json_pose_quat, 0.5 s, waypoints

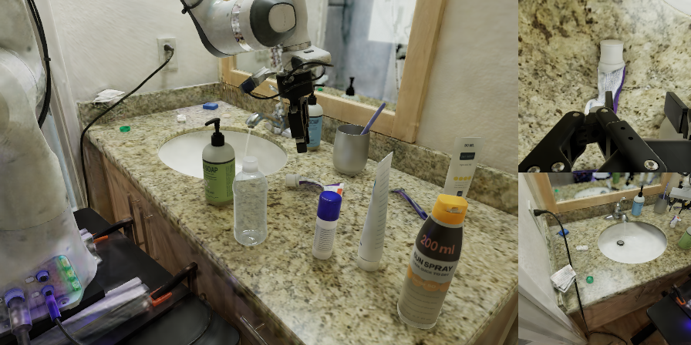R 514 -149 97, 7 -18 -98, 87 50 -3, 53. Camera -100 -578 400, 66 60 -45, 68 -73 1
{"arm": {"position": [0.514, -0.149, 0.097], "rotation": [0.078, 0.497, 0.862, -0.061], "gripper": 0.053}}

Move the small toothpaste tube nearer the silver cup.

{"arm": {"position": [0.479, -0.145, 0.081], "rotation": [-0.002, 0.501, 0.865, -0.001], "gripper": 0.052}}
